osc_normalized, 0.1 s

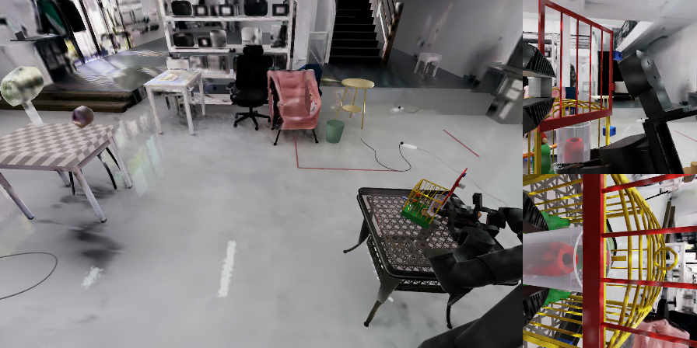R 495 -23 109, 85 39 -35, 42 -91 1, 55. L 416 42 244, 81 -58 0, 0 0 -100, 22. Camera -163 1197 1055, 77 -23 -59, -29 -96 0

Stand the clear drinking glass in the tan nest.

[0.037, 0.017, 0.004, 0.000, 0.000, 0.000, 0.70, 0.000, 0.000, 0.000, 0.000, 0.000, 0.000, 1.00]
